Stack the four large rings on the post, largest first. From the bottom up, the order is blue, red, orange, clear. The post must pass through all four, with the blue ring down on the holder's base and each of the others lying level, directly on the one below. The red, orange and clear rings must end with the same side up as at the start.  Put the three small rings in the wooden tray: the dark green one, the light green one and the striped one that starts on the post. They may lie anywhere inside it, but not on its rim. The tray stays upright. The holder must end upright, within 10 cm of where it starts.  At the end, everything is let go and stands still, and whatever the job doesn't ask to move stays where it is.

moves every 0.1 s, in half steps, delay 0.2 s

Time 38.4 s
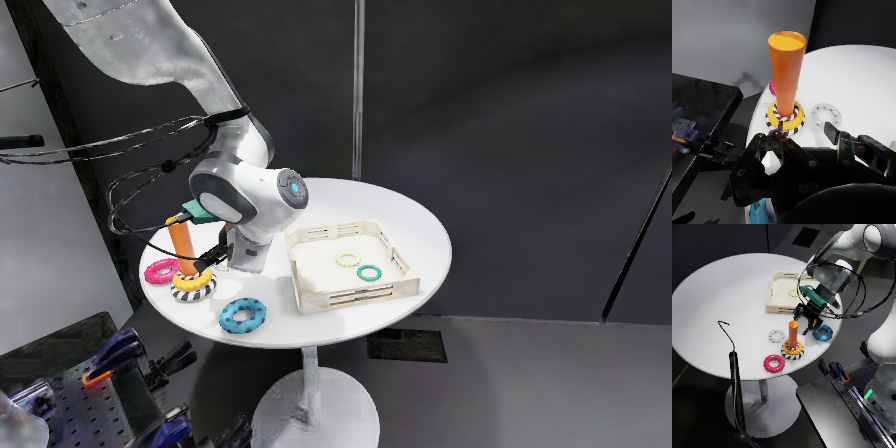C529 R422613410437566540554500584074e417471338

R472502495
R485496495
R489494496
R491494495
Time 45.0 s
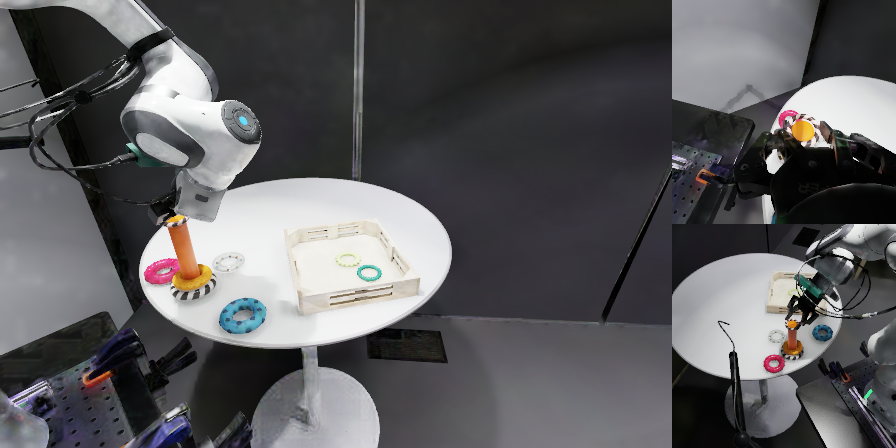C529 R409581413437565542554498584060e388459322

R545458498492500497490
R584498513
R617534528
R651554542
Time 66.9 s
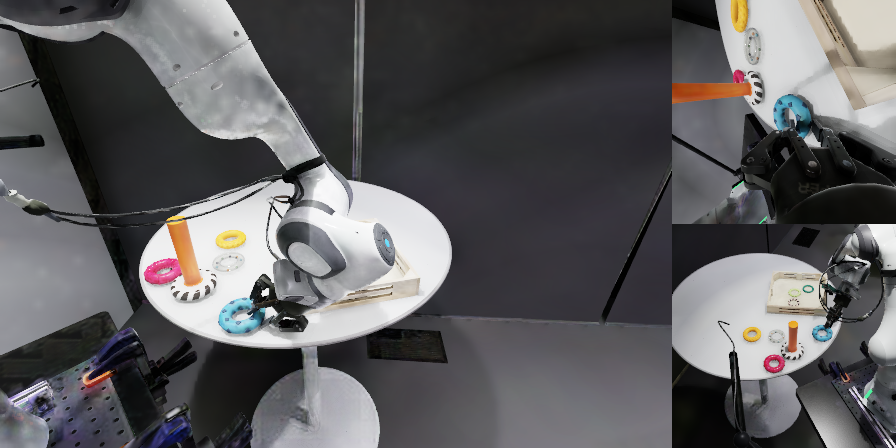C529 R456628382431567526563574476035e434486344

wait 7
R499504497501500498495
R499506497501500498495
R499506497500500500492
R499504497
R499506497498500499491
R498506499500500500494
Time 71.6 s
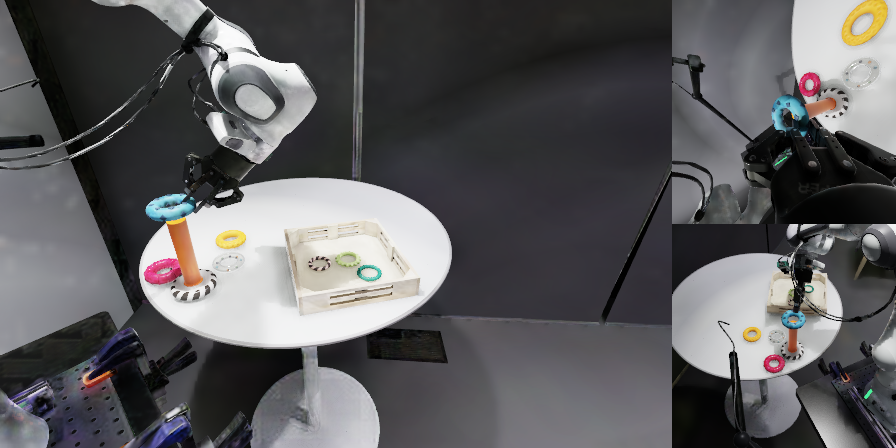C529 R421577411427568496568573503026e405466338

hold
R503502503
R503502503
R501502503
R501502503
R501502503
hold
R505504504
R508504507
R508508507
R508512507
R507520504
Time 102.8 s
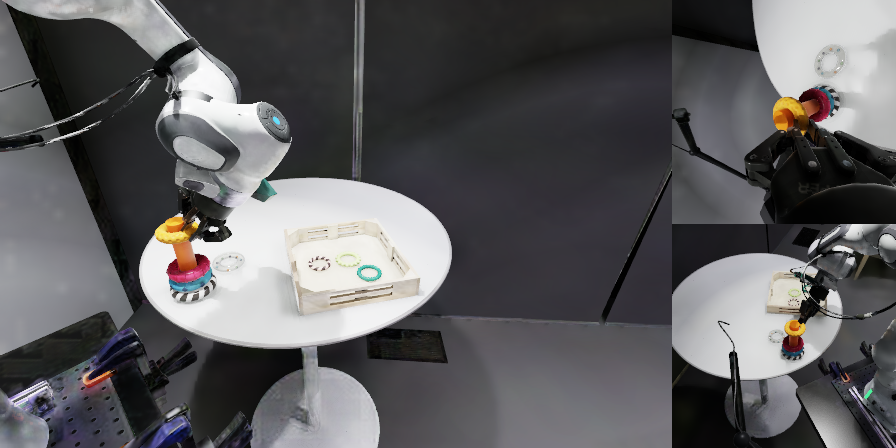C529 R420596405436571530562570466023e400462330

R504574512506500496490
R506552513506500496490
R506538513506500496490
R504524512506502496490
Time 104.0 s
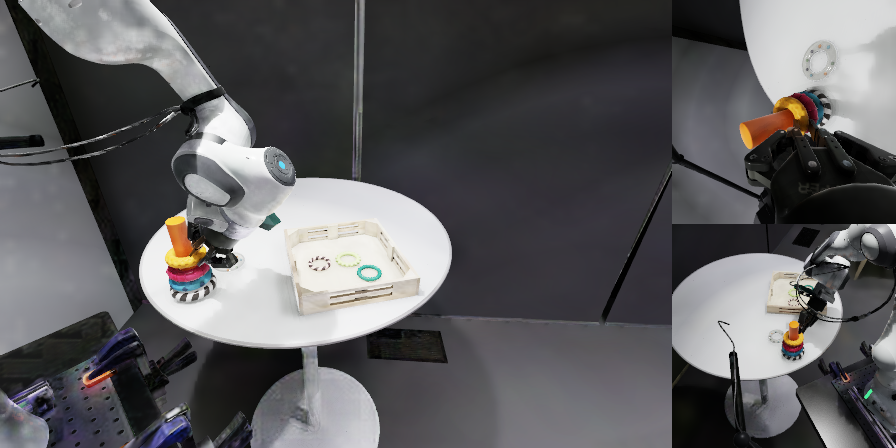C529 R421608407437571531563571467023e406466338

R497502497
hold
hold
hold
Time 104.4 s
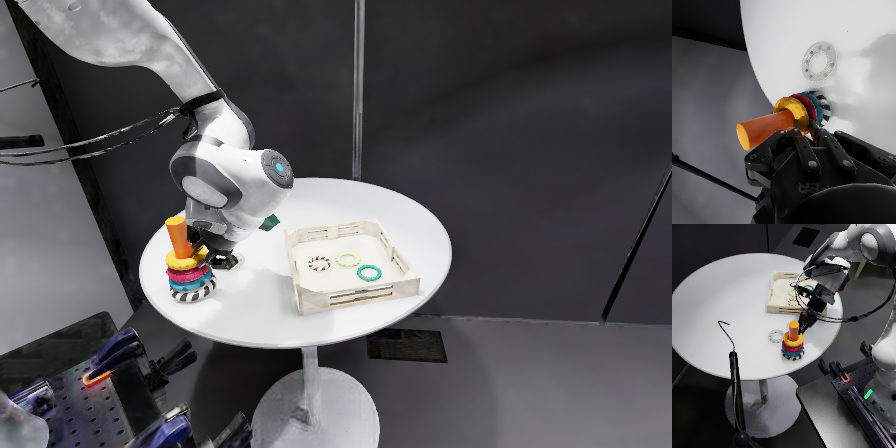C529 R421609407437571532563570468023e406467339

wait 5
R503496499500500500514
R505496497500500500507
R520482492500500500507
R532468485
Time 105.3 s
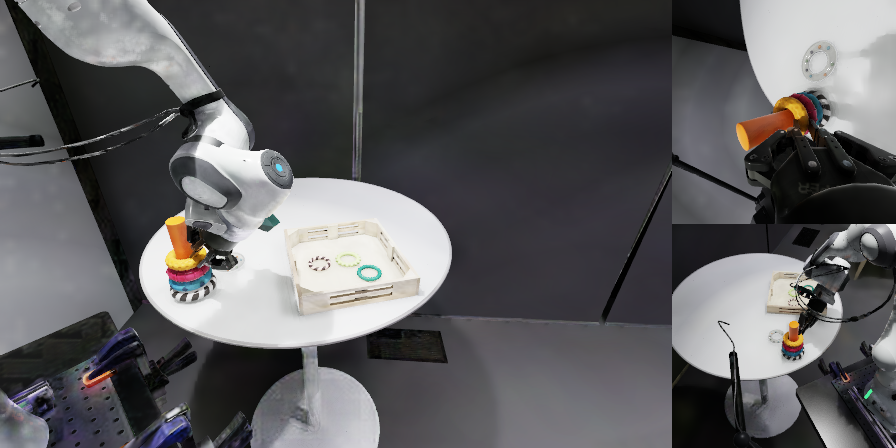C529 R421609407437571532563570468029e406466338

R558470503
R577476521
R590512564
R597550595494498506500
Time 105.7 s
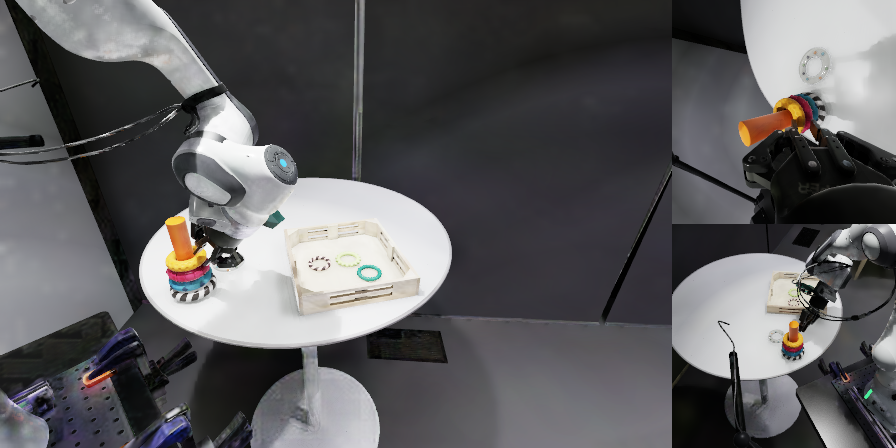C529 R427605407439572534565570469030e407467339

R577594610491498508500
R559624614491496509500
R525622590492498512500
R504608571492500510500
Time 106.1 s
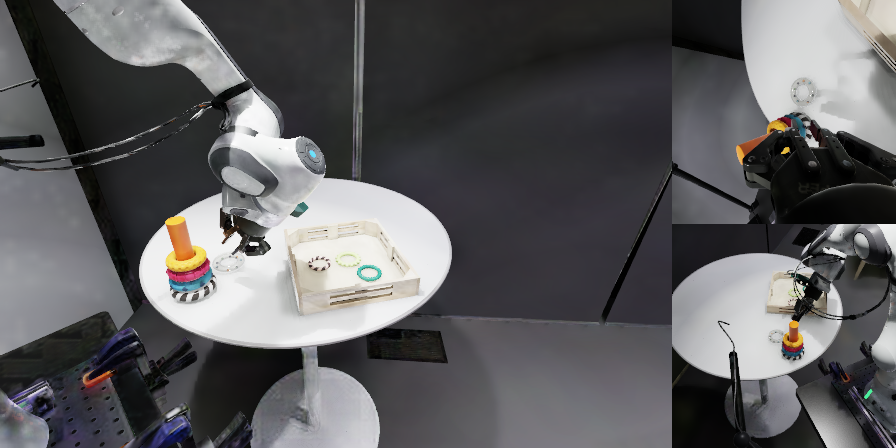C529 R438610420440572534566569470030e413474346

R499572546495500509500
R503540530496502505500
R508518522
R508508515
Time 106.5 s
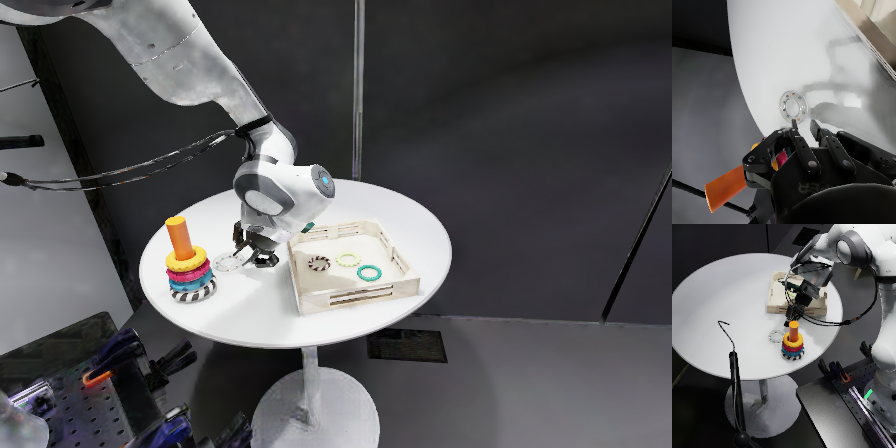C529 R438623427437571532564571469030e420483355

R504506512
R503508509
R502508507
R503508505
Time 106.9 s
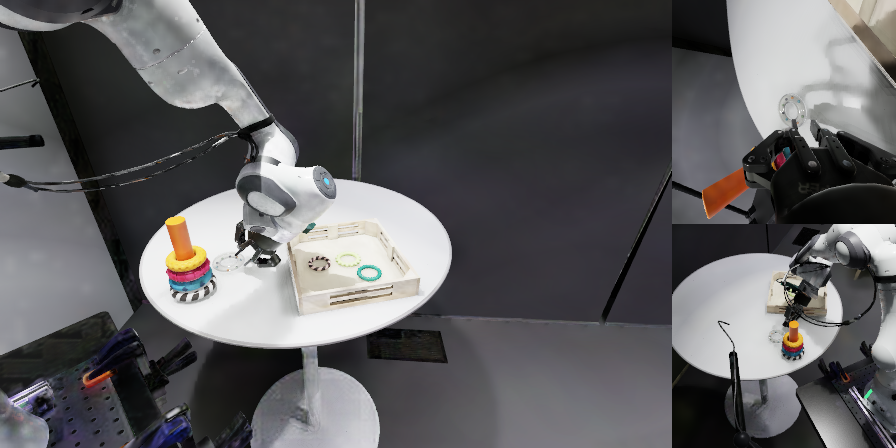C529 R439622428437571532564571469030e421485356

R501508503
R502504501
hold
hold
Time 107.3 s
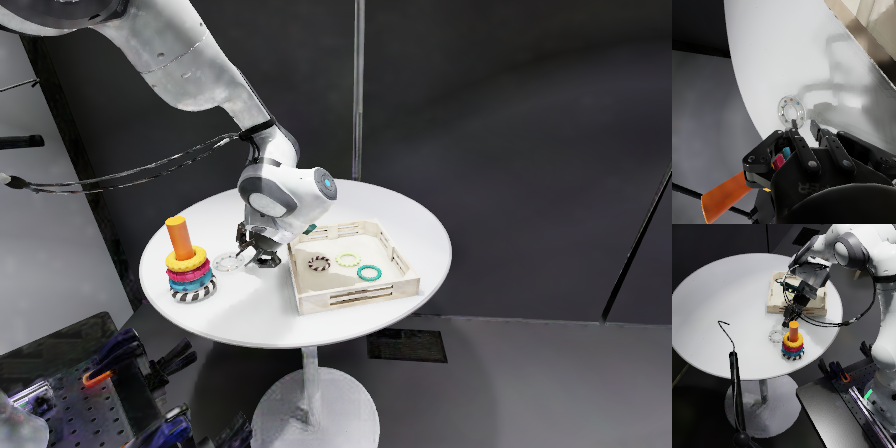C529 R439624429437571532563571468030e421486357

R499496497
R499496497
R497496497
R497496497
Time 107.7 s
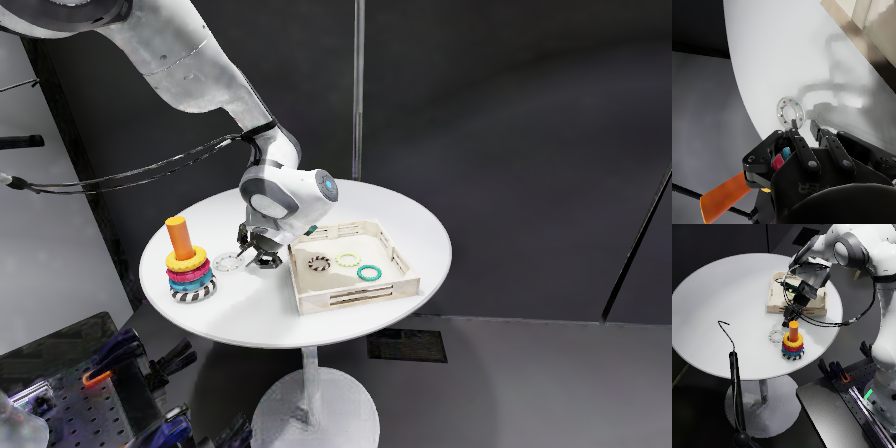C529 R439624429437570533562571468030e422486357

R497496497
R497496497
R497496497
R487504502
R474512508
R472520509
R472526509
R478530508
R485530508
R489528507
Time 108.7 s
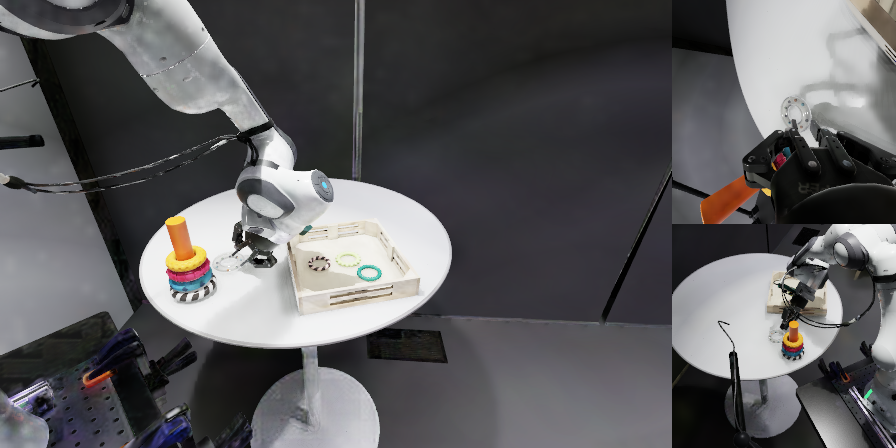C529 R434625431435569531562572469030e422487358

R494526506
R496524505
R498522506
R499522504
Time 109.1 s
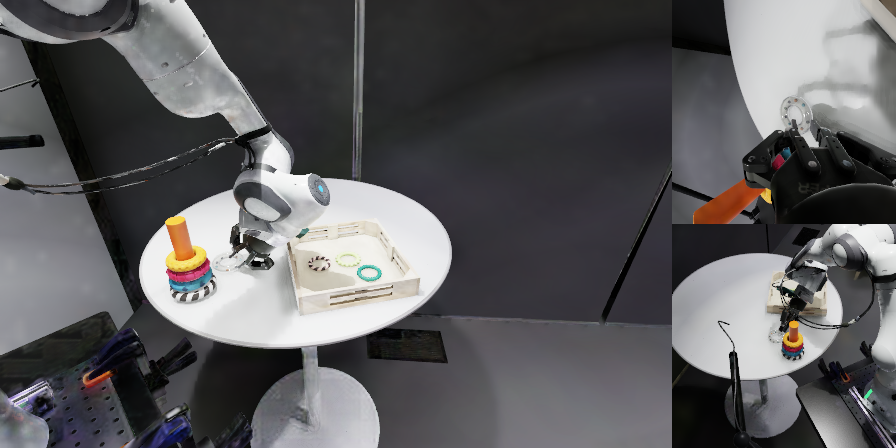C529 R433627431435569531561572468030e422487359

R501522504
R501520504
R501518504
R503518505502502494500
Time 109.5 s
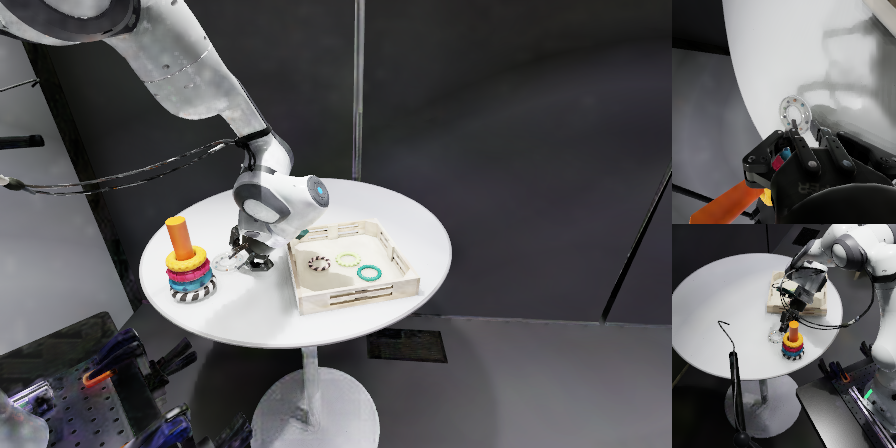C529 R433627431435569531561572468030e422488359

R503516505502502494500
R501514504
R499510502
R501506498
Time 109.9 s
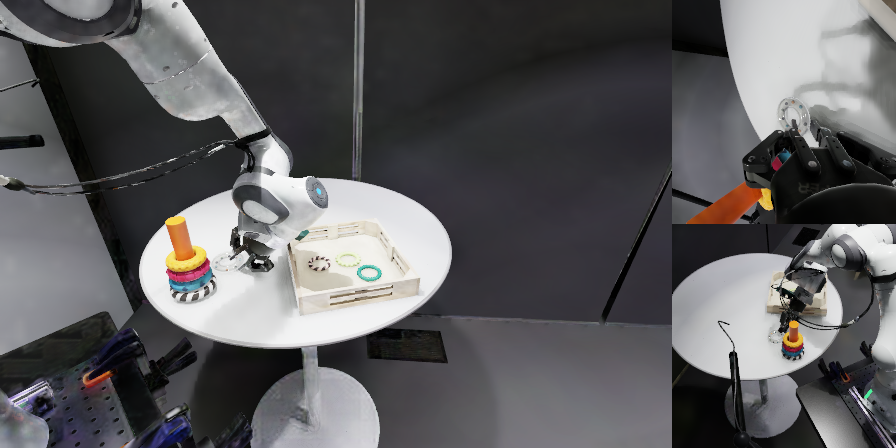C529 R433629432436570532562571467030e422488360

R501506496
R502506494
R502506494
R502506494
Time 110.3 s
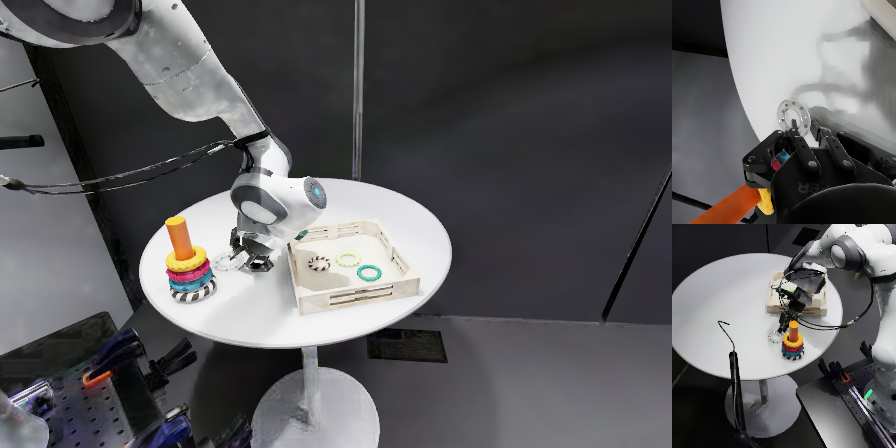C529 R433629432436570532562571468030e422488360

R502506494
R502506494
R502506494
R502506494
R502506494
R502506494498500499495
R502508494498500499495
R500508494498500499491
R499506496
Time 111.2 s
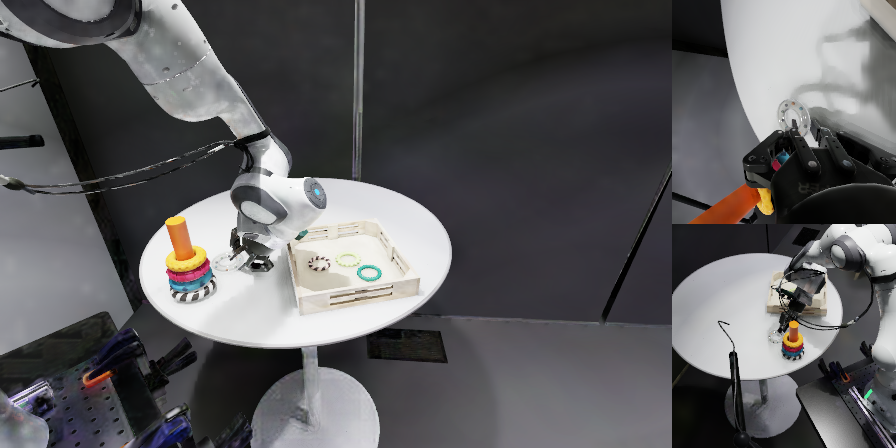C529 R433629432437570533562571468025e422488360

R499508496500498500491
R499506497500498500494
R499506497500498500479
R499504497500500500479
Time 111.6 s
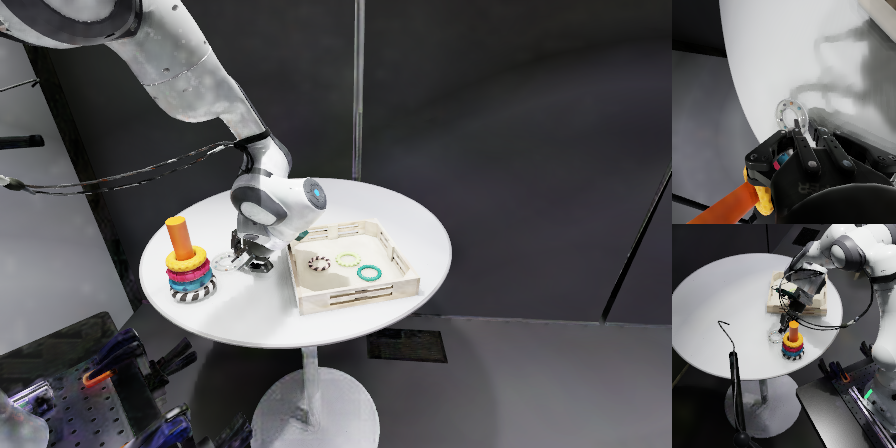C529 R433630432437570533563571468021e422488360

R497492495500500500479
R497480491
R497454491
R497428491
R496382492
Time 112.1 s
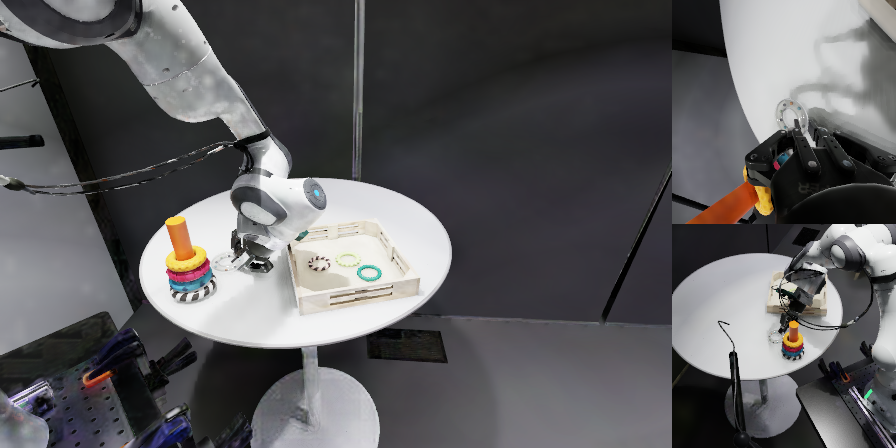C529 R433630432437571533563571468021e421487359

R494340494
R490306492
R489288488495500503490
R482286477494500504490
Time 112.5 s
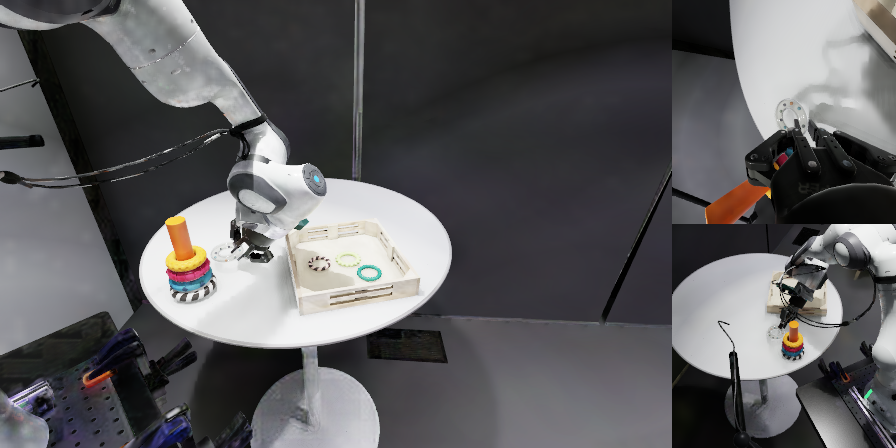C529 R434616433438571534564571470021e417481354

R479290468492500504490
R469316448492500504490
R462342430493502502490
R448386403493502502490
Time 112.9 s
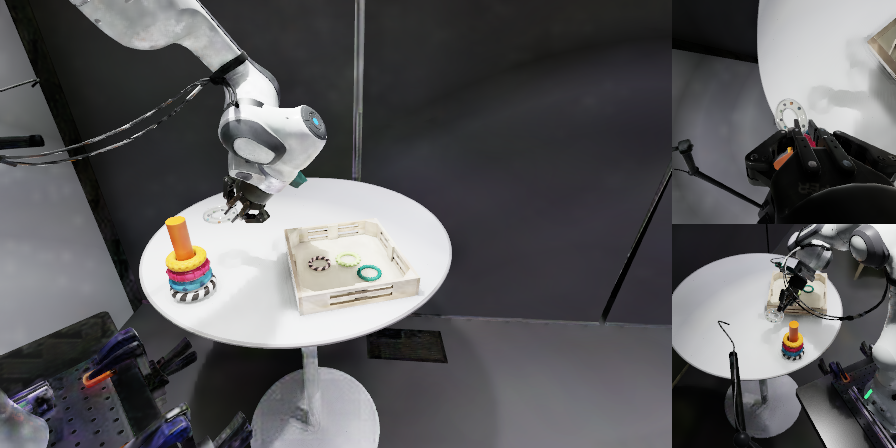C529 R434589433437570534564571471021e408469343

R436418382491502501490
R428454368491502501490
R425476363493502502490
R442496390493502502490
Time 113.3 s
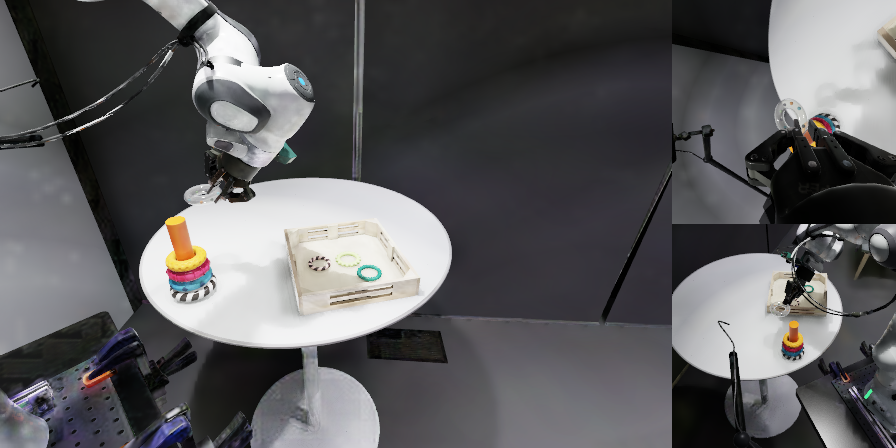C529 R427577421437570533564571470021e399462330

R462510418
R483506450
R495498471
R501488484
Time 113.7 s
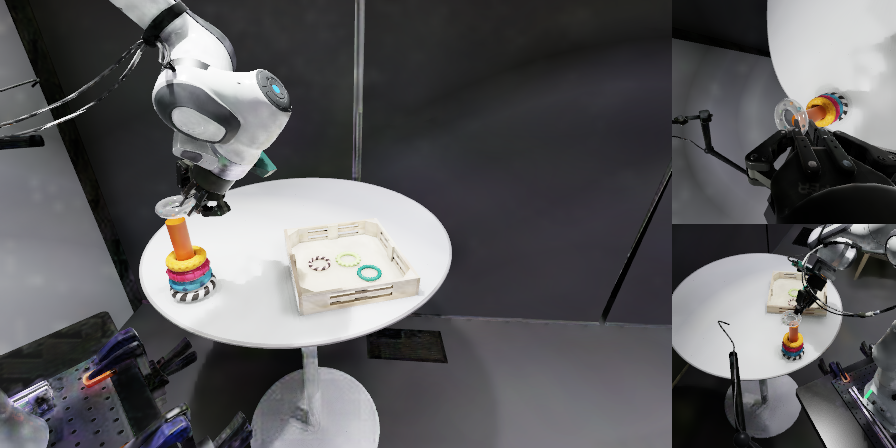C529 R420580409436570532562572468021e394459322

R504482489
R504482489
R501486490
R498492493
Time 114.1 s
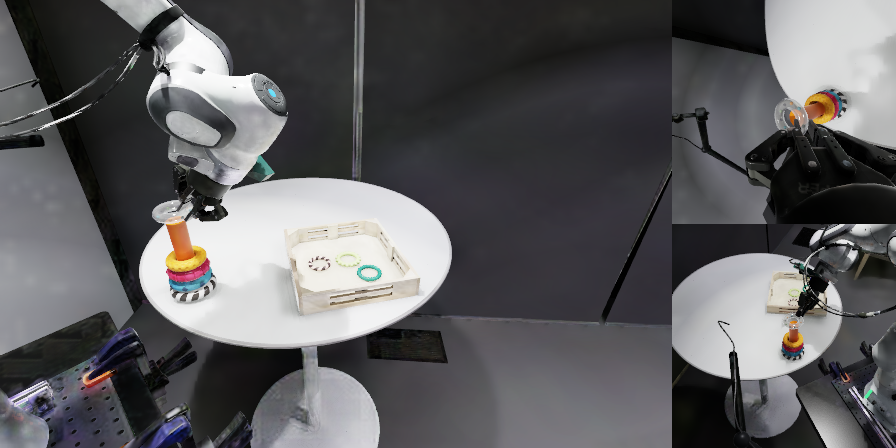C529 R420579407437571533563571468021e393459321

R495496496
R494500500
R495502503
hold
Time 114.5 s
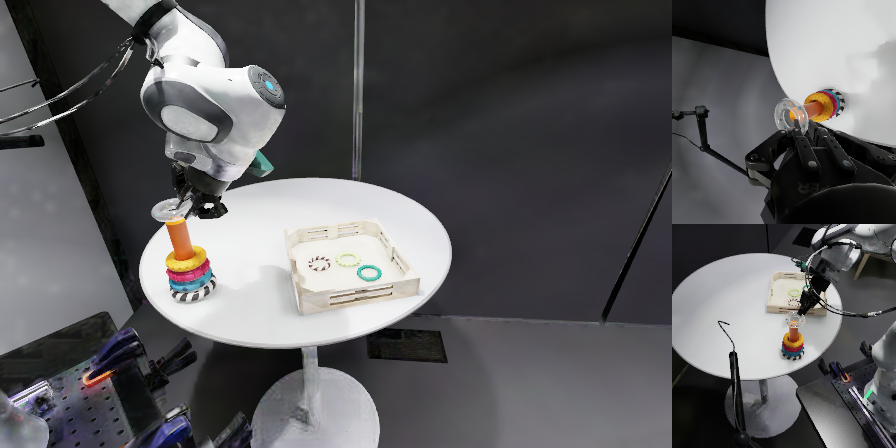C529 R420578406437571532564570468021e391458319

hold
hold
hold
hold
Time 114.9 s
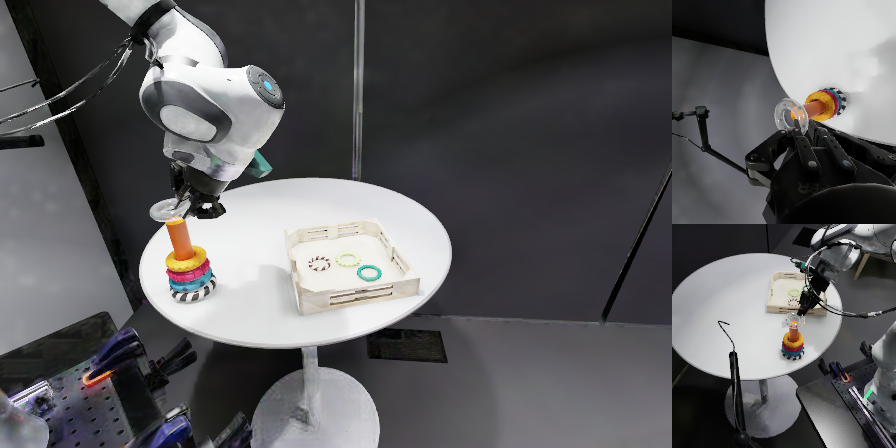C529 R420578406437571532563571468021e392458320

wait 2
R503508503
R503514505
R503524505
R503530505
R504538508
R506542508
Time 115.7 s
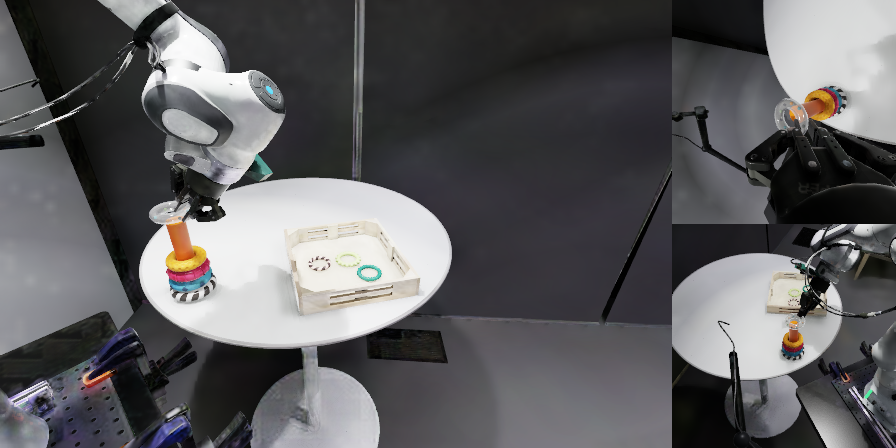C529 R419580406436570531562571466021e393459321

R507552511506500496490
R508558513508500496490
R506578515508500496490
R506596515508500496490
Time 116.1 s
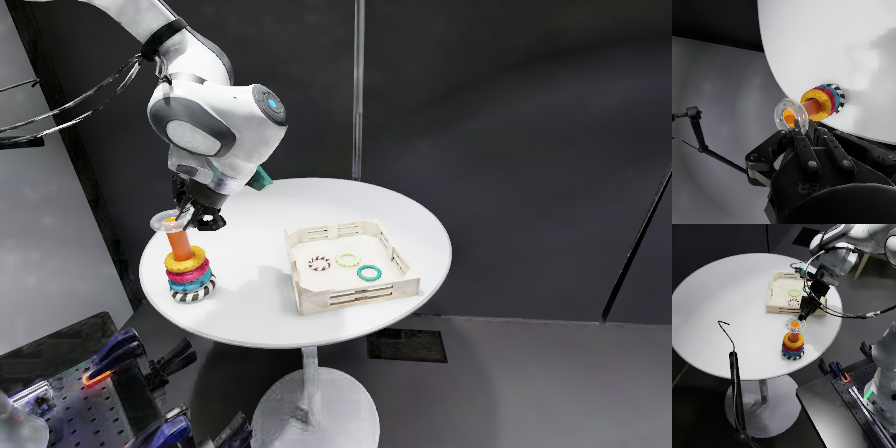C529 R419586405436571530562571465021e396460325

R504590512508500496490
R504580512507500498490
R504556512508500496490
R508538515508500496490
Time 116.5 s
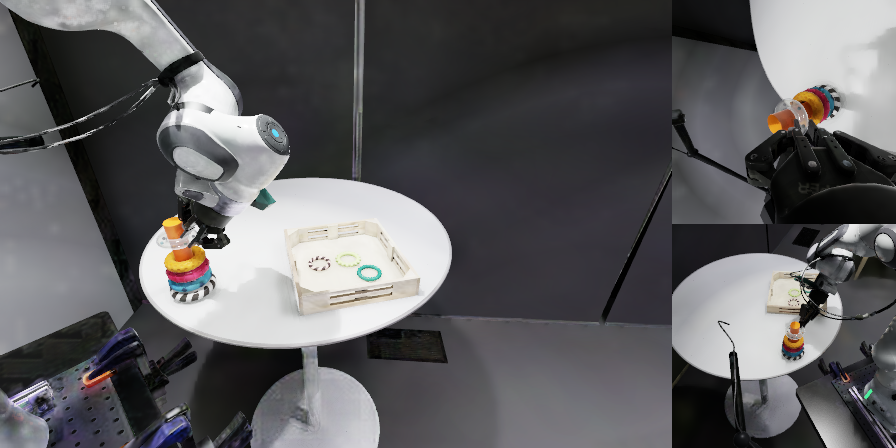C529 R419598405435570530561571466021e400462331

R508522515508500494490
R508512515508500494490
R508508513506500494490
R506508513506502494490
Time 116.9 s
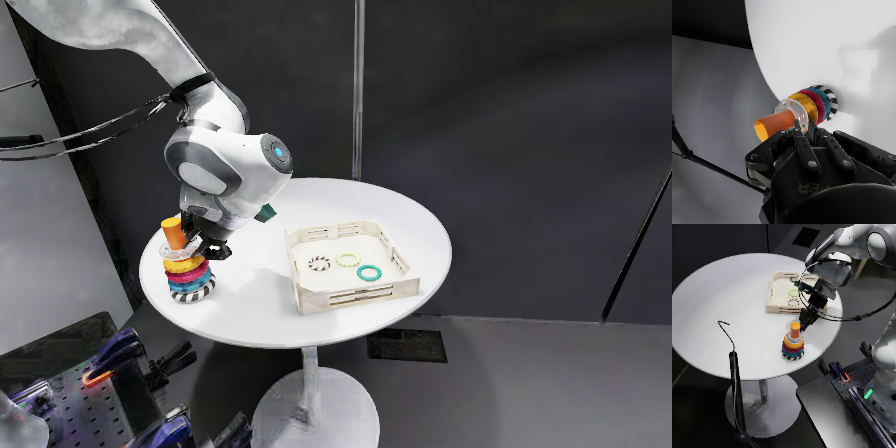C529 R419601405435570530561571466021e403464334

R505508510506502494490
R505508510506502496490
R502508507506500496490
R499506504
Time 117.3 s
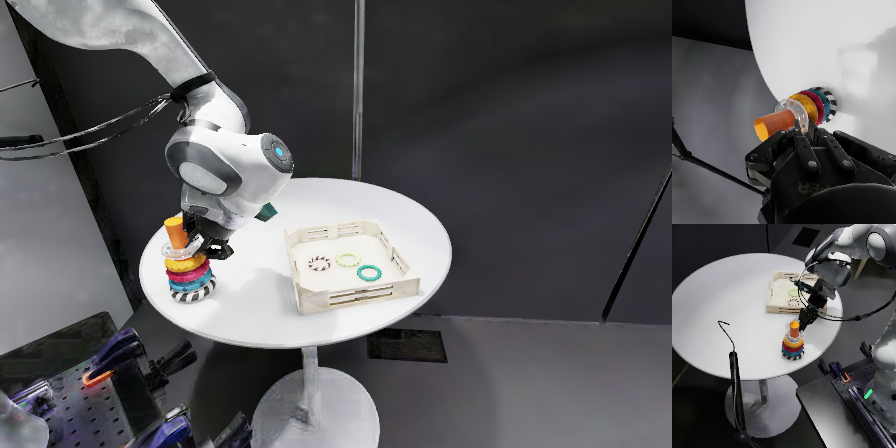C529 R420602407436570531562571467021e403464335

R497504501
hold
hold
hold
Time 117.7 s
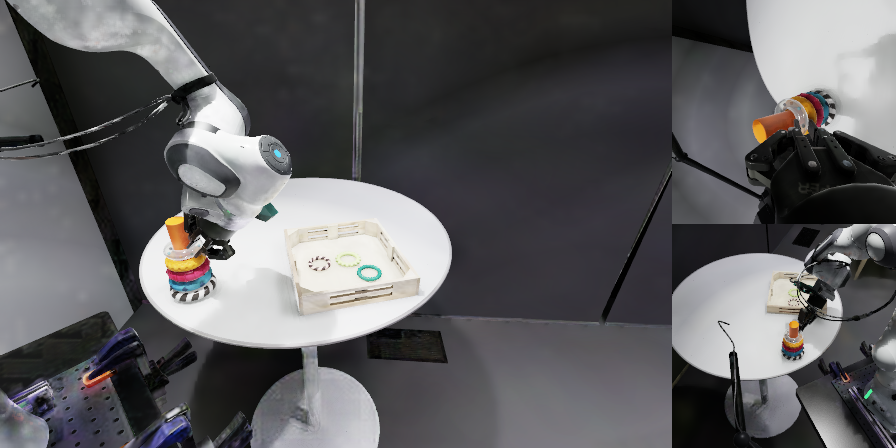C529 R420603407437571532563571468021e403464335

R501498496
R501496498
R501496498
R501496498
R501496498
R501496498
R501496498
hold
R501496498500500500514
R503496497500500500509
R511490493500500500509
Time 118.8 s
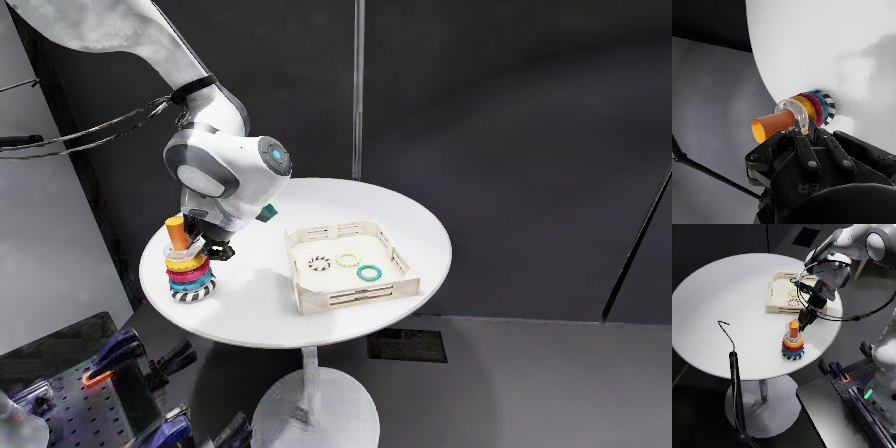C529 R420603407437571532563571468024e403464335

R516482491
R525470483
R533460477
R542446470
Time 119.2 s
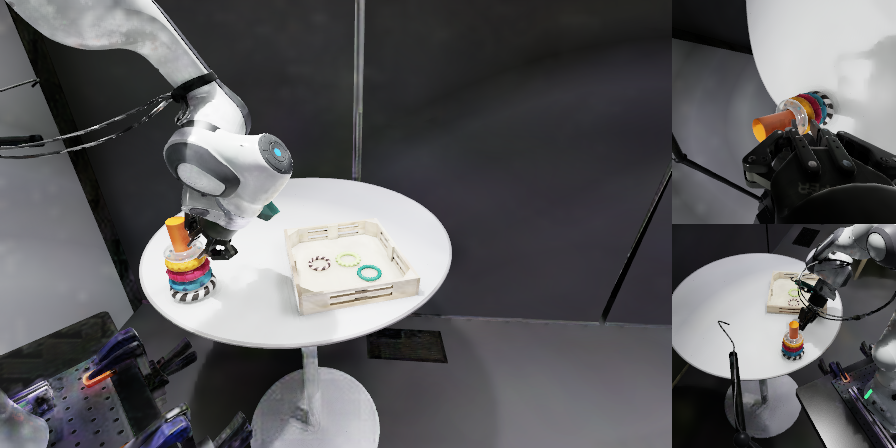C529 R422601407438571534563570468030e402464333

R551438466
R552438469494498504540
R549442472494500504540
R537458478492500504540
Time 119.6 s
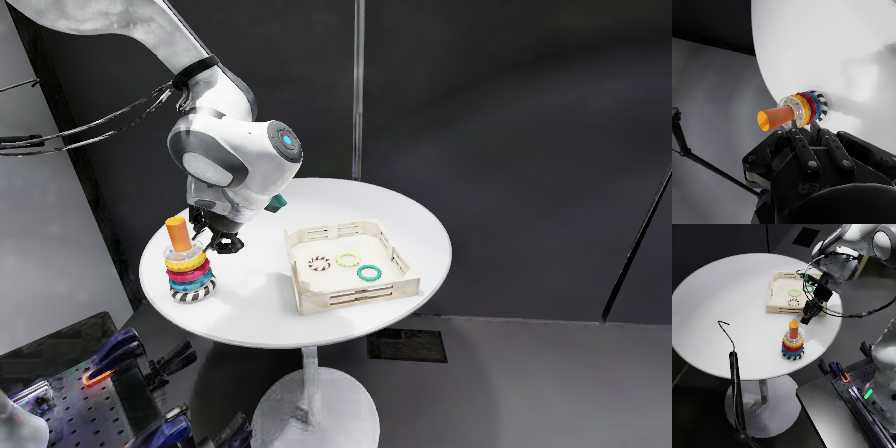C529 R429592402438570535564571470037e401462329

R525474483491498503540
R513488487491498503537
R507494492490498505528
R506498494490498505519
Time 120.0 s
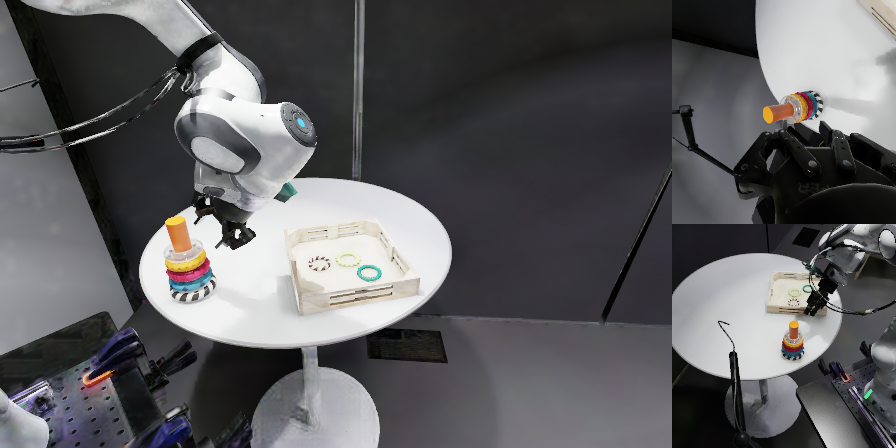C529 R432588401438570535564571470068e400461326

R506498494491498503510
R508498494491498503500
R506500494491500503500
R508500496492500504500
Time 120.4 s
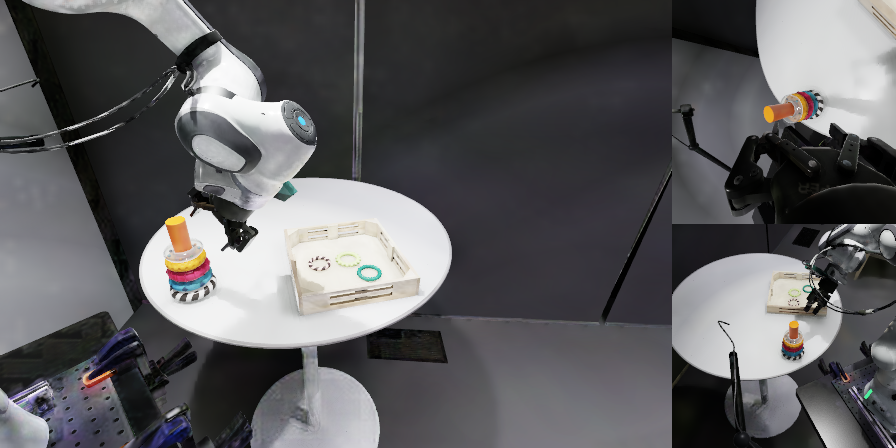C529 R432588401438570534564571470088e400461326

R505502497
R504504499
R502506501
R499506502
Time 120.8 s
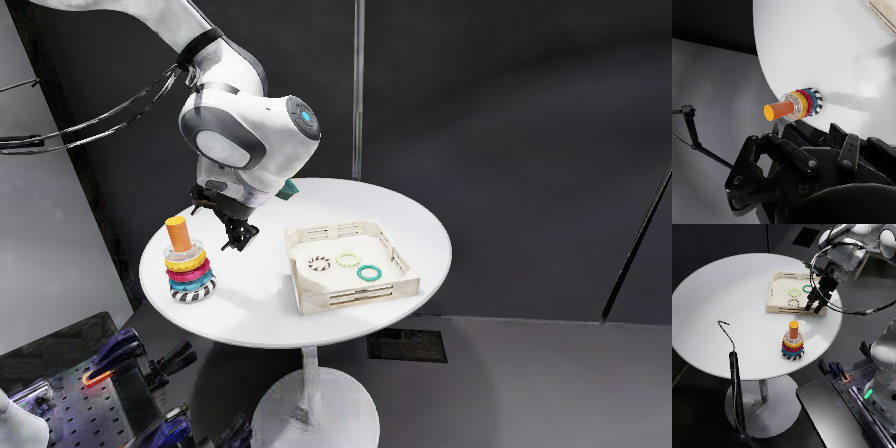C529 R433587400437571532563571468088e401461326

R499504502
hold
hold
hold
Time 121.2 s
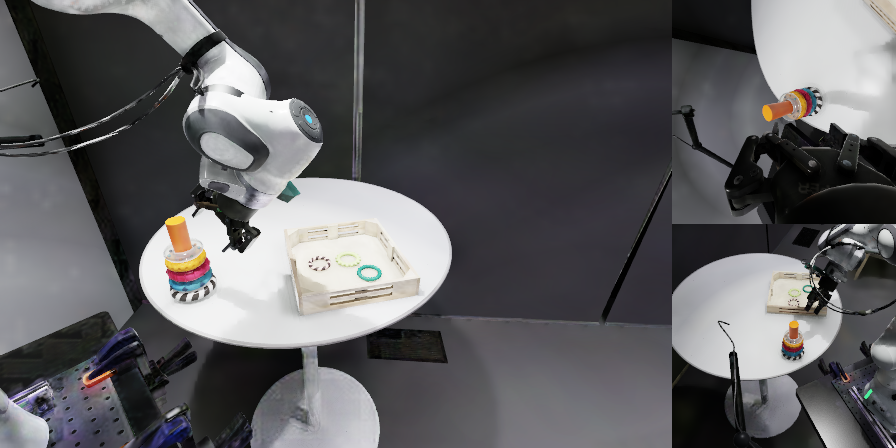C529 R433588400437570532562571467088e401462327

hold
hold
hold
hold
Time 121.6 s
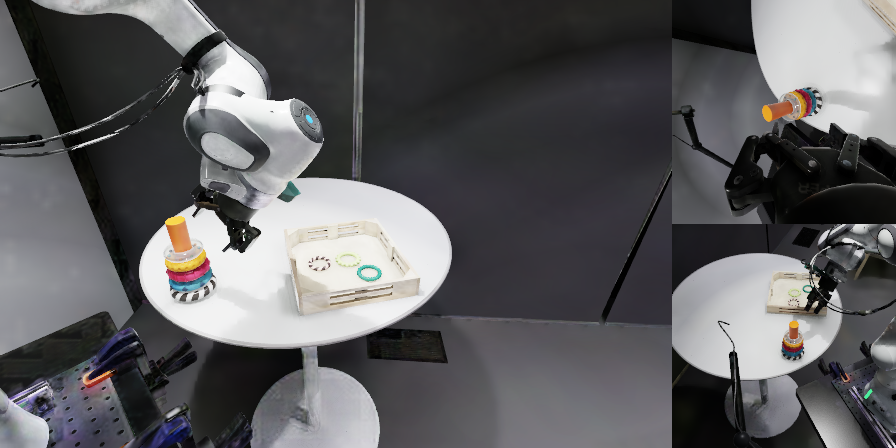C529 R433588400437570532563571467088e401462327

hold
hold
hold
hold
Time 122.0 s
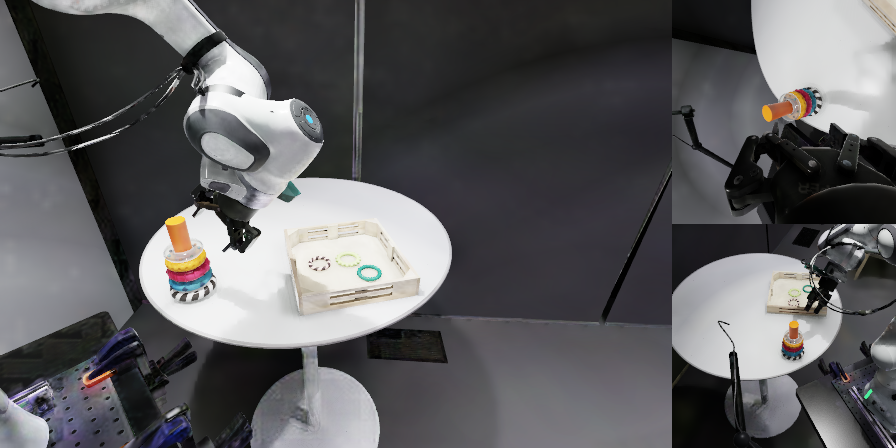C529 R433588400437570532563571467088e401462327

hold
hold
hold
hold
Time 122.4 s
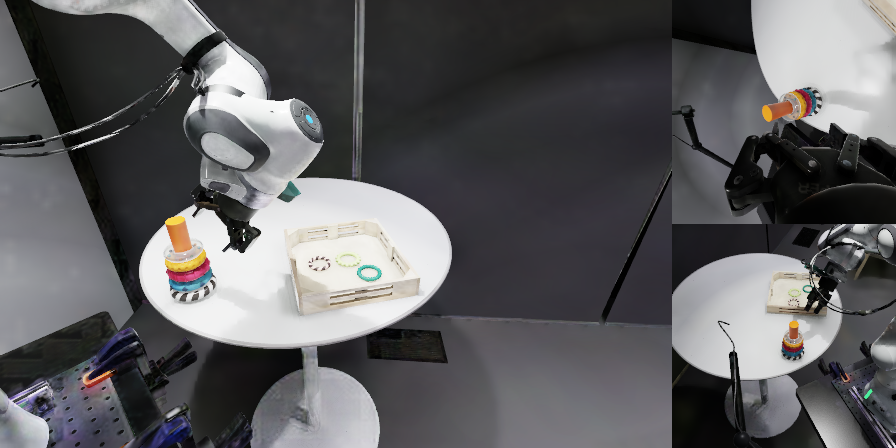C529 R433588400437570532563571467088e401462327

done
